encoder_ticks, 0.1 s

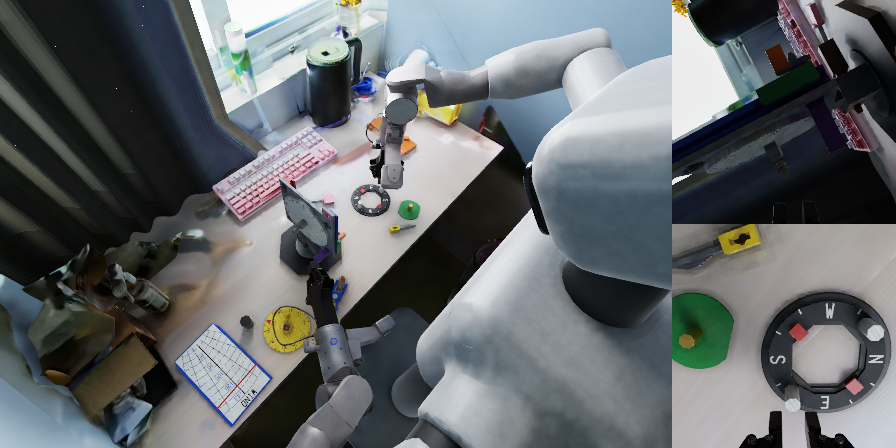R joints 91 51 -112 -90 2 -3 69, 422 -251 58, -3 3 -100, 77 64 0, 16. L joints -30 61 101 -122 72 56 8, 338 81 126, 87 -49 -9, 14 42 -90, 11. Camera 91 256 798, 37 -36 -85, -69 -72 0
3085,2625,769,1028,2075,2009,2835,16,1702,2747,3197,655,2869,2686,2135,11

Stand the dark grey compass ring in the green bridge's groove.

3090,2628,765,1003,2047,2034,2830,15,1702,2747,3197,655,2869,2686,2135,11
